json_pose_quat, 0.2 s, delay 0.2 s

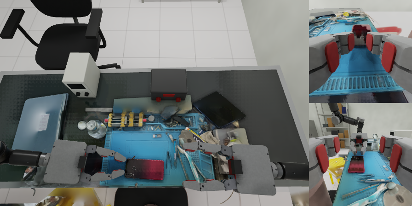R 305 -140 149, 6 100 -1, 100 -6 -3, 95. L 305 88 28, -6 -95 -31, -100 7 -3, 33. Base. Camera 278 -53 732, 39 2 -92, 0 -100 -2
{"right": {"position": [0.305, -0.140, 0.149], "rotation": [0.492, -0.525, -0.480, -0.503], "gripper": 0.095}, "left": {"position": [0.305, 0.088, 0.028], "rotation": [0.422, 0.544, -0.598, 0.411], "gripper": 0.033}, "base": [0.000, 0.000, 0.000]}

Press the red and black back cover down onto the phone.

{"right": {"rotation": [0.492, -0.525, -0.479, -0.503]}, "left": {"position": [0.304, 0.059, 0.039], "rotation": [0.420, 0.547, -0.597, 0.410]}}
